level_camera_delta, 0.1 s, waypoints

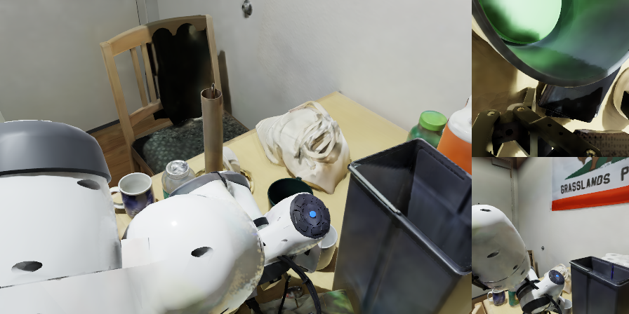R 23 756 553, -25 87 42, -40 -49 77, 84. Camera 782, 0 65 76, 100 0 0

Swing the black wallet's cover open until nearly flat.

R499485503500501500501
